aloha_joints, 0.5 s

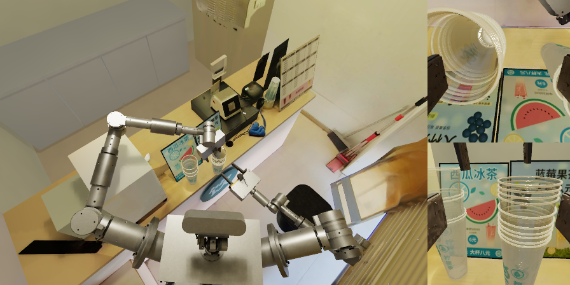R joints 96 -78 -124 -103 30 -8 0, 374 -74 262, 66 75 1, 75 -66 0, 78. L joints -13 76 -5 -85 -100 70 49, 443 15 299, 6 -7 -100, -69 72 -10, 78. Camera -117 7 1362, 51 1 -86, 5 -100 2
[-0.219, 1.335, -0.080, -1.487, -1.748, 1.214, 0.864, 1.00, 1.673, -1.360, -2.156, -1.803, 0.516, -0.133, 0.004, 1.00]

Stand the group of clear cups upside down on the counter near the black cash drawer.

[-0.222, 1.337, -0.076, -1.486, -1.739, 1.213, 0.864, 0.92, 1.673, -1.360, -2.156, -1.803, 0.516, -0.133, 0.004, 1.00]
